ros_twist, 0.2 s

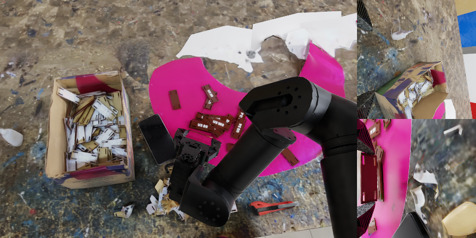R 441 -130 27, 64 -34 -69, 47 88 0, 79. L 264 449 241, 75 -29 -59, -35 -94 2, 95. Camera 153 -17 757, 43 -6 -90, -14 -99 0

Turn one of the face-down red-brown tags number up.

right_twist: {linear: {x: 0.006, y: 0.007, z: -0.046}, angular: {x: 0.00, y: 0.02, z: 0.00}}
right_gripper: {position: 0.068}
left_twist: {linear: {x: 0.000, y: 0.000, z: 0.000}, angular: {x: 0.00, y: 0.00, z: 0.00}}
left_gripper: {position: 0.095}
